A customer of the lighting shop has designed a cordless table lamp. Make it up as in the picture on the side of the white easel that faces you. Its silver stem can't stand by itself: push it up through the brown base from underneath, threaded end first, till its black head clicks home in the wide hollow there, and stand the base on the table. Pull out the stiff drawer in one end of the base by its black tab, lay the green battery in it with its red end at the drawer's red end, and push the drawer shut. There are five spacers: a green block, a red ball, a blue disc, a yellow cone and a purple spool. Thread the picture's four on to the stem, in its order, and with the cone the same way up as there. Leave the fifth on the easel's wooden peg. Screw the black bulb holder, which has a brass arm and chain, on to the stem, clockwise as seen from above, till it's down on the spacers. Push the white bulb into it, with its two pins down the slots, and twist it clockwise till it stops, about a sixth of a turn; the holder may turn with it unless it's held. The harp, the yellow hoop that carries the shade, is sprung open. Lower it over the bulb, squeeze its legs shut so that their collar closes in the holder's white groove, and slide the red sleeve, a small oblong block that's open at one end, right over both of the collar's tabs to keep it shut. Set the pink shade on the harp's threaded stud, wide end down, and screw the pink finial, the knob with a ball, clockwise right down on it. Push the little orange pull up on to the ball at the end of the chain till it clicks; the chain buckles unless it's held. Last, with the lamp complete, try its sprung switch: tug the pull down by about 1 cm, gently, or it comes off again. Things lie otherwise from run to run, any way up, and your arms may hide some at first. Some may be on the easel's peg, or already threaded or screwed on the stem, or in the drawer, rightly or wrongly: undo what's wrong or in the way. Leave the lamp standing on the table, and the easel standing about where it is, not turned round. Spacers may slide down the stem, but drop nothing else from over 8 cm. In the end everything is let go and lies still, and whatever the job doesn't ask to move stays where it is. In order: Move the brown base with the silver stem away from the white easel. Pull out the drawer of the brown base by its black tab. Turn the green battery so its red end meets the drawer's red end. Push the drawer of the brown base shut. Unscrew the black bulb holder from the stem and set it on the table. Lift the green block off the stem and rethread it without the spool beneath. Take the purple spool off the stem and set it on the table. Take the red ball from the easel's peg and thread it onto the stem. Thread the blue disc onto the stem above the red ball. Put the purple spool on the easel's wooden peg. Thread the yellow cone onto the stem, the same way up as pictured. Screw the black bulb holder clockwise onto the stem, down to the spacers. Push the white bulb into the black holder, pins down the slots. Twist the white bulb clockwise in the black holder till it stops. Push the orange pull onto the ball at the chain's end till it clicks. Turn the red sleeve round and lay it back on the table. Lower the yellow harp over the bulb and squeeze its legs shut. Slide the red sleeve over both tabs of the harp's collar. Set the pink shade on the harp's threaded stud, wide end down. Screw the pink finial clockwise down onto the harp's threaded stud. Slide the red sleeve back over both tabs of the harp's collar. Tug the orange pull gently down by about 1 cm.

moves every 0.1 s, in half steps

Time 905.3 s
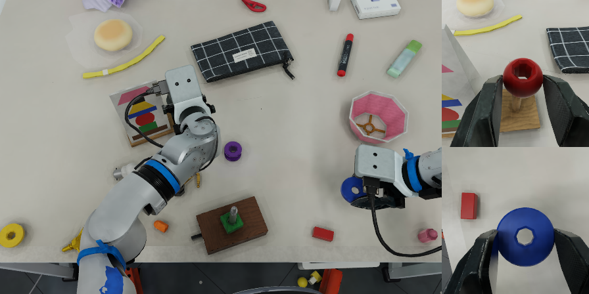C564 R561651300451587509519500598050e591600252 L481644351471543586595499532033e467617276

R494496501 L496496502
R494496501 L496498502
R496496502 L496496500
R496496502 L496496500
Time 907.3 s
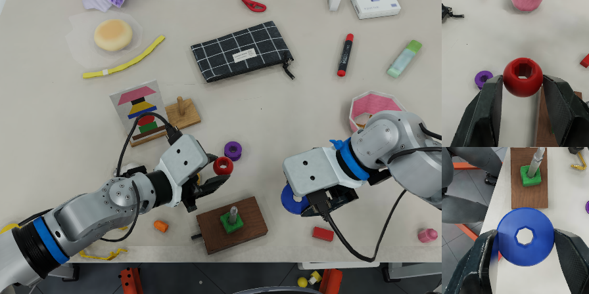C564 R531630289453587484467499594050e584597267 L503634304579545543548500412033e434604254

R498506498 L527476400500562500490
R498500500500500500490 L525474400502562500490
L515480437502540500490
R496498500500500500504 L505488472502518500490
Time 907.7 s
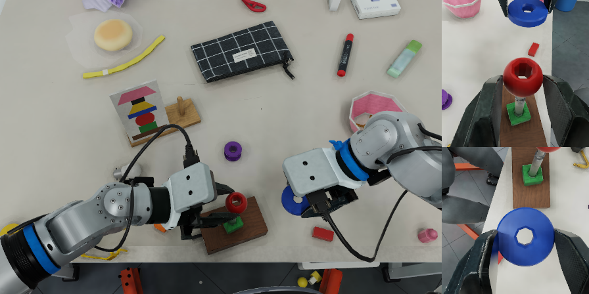C564 R531630289453587484467500594050e584597267 L507631289588545516518500402033e433602252

L498494496
R496498500500498502490 L498496502
L498496502
R496500500500498502504 L498496504
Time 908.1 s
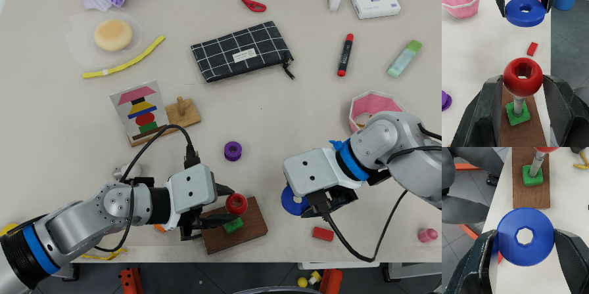C564 R531630289452586483467500594050e584597267 L507631289588545515517501401033e433602252

L498494504
R498500500500500500490 L498496504
L498496504
R498500500500500500504 L498496504
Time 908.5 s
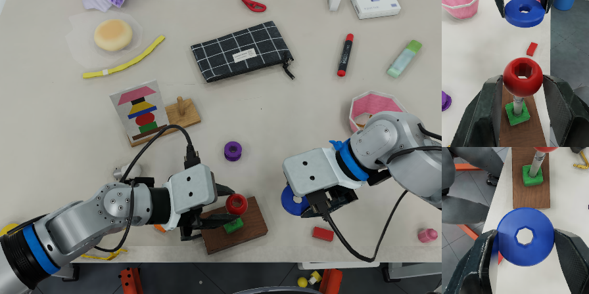C564 R531630289452586483467500594050e584597267 L507631289588545515517501401033e433602252

L498496504
R498498500500498500490 L498496502
L500496502
R498498500500498500504
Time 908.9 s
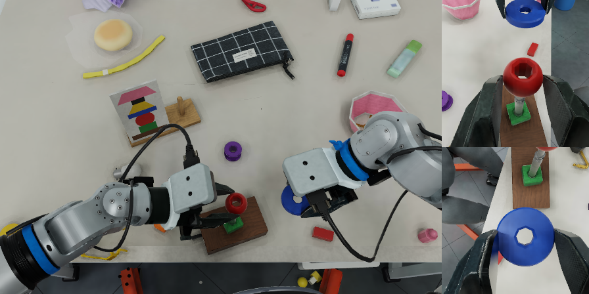C564 R531630289452586484467500594050e584597267 L507630289588545516517501401033e433602252

hold
R496500502500500500490
R498500502
R498500502500500500504
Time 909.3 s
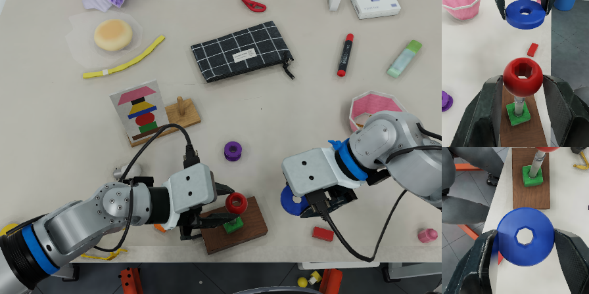C564 R530630289452586483467500594050e584597268 L507630289588545516517501401033e433602252

hold
R498500502502500500490
R498500500
R498500500502500500504
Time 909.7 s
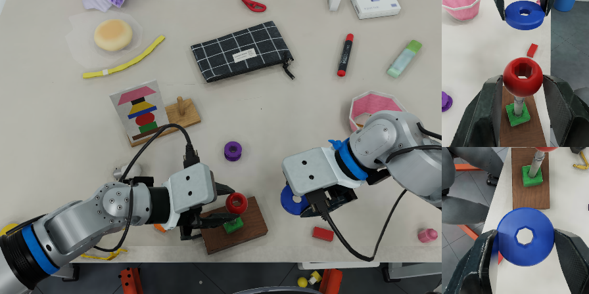C564 R530630290452586483467500594050e584597268 L507630289588545515517501401033e433602252

L498516500498500500490
R500500500500500500490 L496532500
L498528500498500498490
R500498498500500500504 L498530502
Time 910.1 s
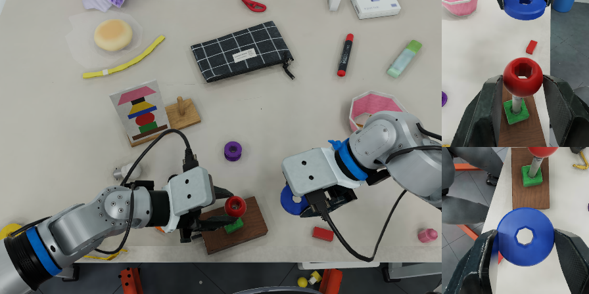C564 R530630290452586484467500594050e584597268 L507634288589544515517499401033e433604252

L500528500
R500500500500500500490 L500532500
L500520500
R498500500500498500504 L500518500
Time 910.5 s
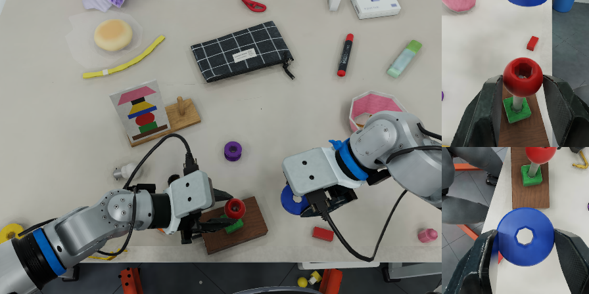C564 R531630290452586484467500595050e584597267 L507637289589544515517499402033e433606252

L500518500
R498500500500500500490 L500522498
L500522500
R498500500500500500504 L500522500
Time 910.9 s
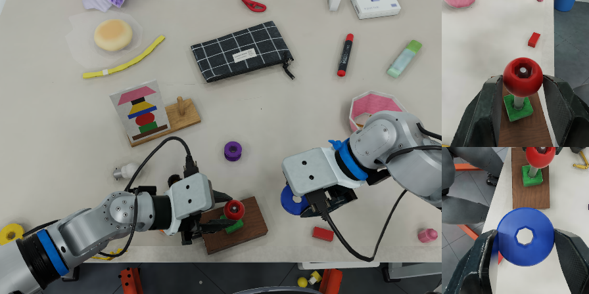C564 R530630290452586483467500594050e584597268 L507640289589544515517499402033e433607252

L500516498
R498498500500500500490 L500510498
L500506498
R498500500500500500504 L500504498
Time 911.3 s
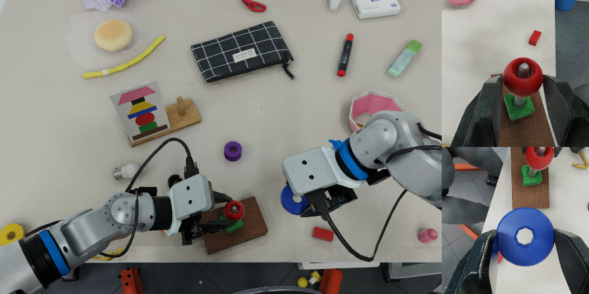C564 R530630290453587484467500595050e584597268 L507641289589544515518499402033e433608253

L500504498
R498500500500498500490 L500504496
L500504496
R498500500500498502504 L500504496
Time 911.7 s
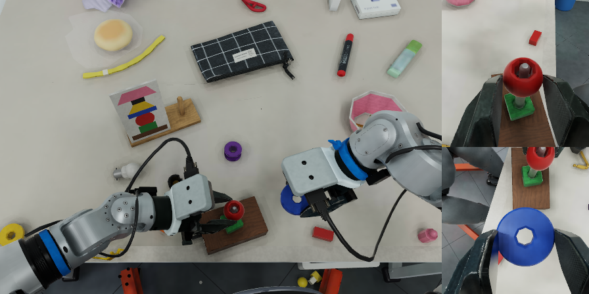C564 R530630290453586483467500594050e584597268 L507641289589544515518499402033e433608253

L500504496
R498500500502500500490 L500504496
L500504498
R500500500500500500504
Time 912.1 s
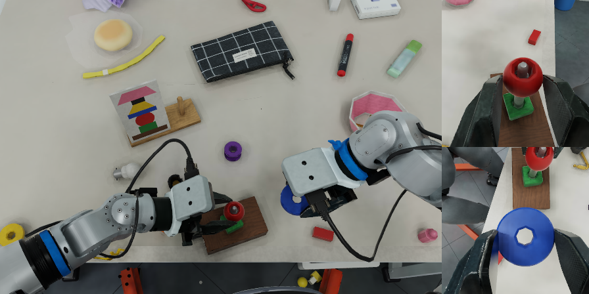C564 R530630289453586483467500594050e584597268 L507642289589544515517499402033e433608253

hold
R500500500500500500490 L500502500500500500516
L500502500500500500516
R500500500500500500504 L500500500500500500514
